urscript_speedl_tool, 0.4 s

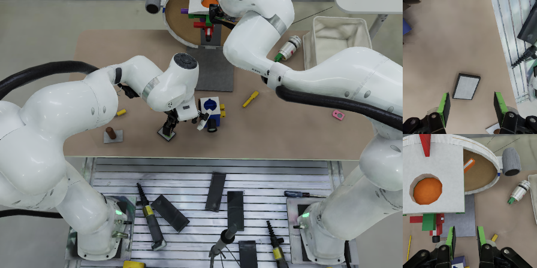R 82 779 751, 4 82 57, 100 1 -7, 32. L -119 1097 530, -19 97 -14, -36 -20 -91, 65. Camera 1165, -1 91 42, 100 1 0

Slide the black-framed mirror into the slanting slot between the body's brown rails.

speedl(in_tool([-0.001, 0.000, -0.001, 0.00, 0.00, 0.00]), a=5) # right
rq_move(161) # right
speedl(in_tool([0.007, 0.016, 0.025, 0.37, -0.18, 0.42]), a=5) # left
rq_move(67) # left
